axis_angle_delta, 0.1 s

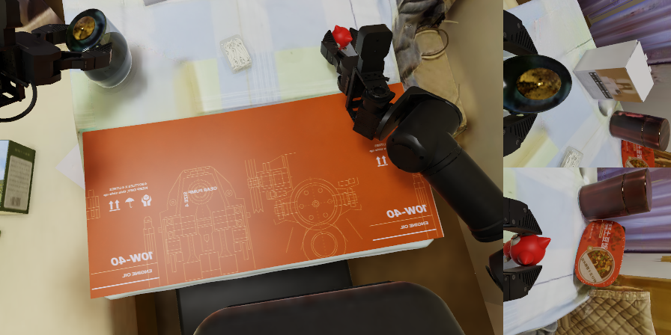R 578 -246 72, 88 -3 -48, -4 -100 0, 43. L 605 270 146, 59 -44 -68, -60 -80 0, 76. Camera 170 20 774, 20 -3 -98, -16 -99 0

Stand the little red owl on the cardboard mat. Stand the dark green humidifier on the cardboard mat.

right position: 0.0 0.0 0.0; rotation: 0.93 0.08 -0.35 0.1; gripper: 2.7
left position: 0.2 -0.1 0.4; rotation: -0.12 -0.99 -0.06 0.6; gripper: 5.8
